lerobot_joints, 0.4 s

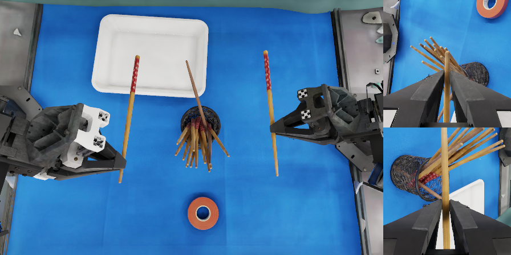R joints 8 -36 46 -1 31 -77, -41 -150 248, -8 74 -66, 9 67 74, 5. L joints -17 -25 27 0 41 66, -108 102 302, -21 -69 -69, -21 72 -66, 3. Camera -133 2 665, 21 -1 -98, 2 -100 2
{"right_j1.pos": 8.1, "right_j2.pos": -36.4, "right_j3.pos": 46.5, "right_j4.pos": -1.5, "right_j5.pos": 31.4, "right_j6.pos": -77.4, "right_grip.pos": 8, "left_j1.pos": -17.2, "left_j2.pos": -24.6, "left_j3.pos": 26.7, "left_j4.pos": -0.2, "left_j5.pos": 40.7, "left_j6.pos": 66.1, "left_grip.pos": 5}

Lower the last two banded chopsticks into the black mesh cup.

{"right_j1.pos": 5.9, "right_j2.pos": -34.0, "right_j3.pos": 46.6, "right_j4.pos": -1.7, "right_j5.pos": 18.5, "right_j6.pos": -61.4, "right_grip.pos": 0, "left_j1.pos": -11.9, "left_j2.pos": -23.1, "left_j3.pos": 27.0, "left_j4.pos": -1.0, "left_j5.pos": 28.6, "left_j6.pos": 54.0, "left_grip.pos": 0}
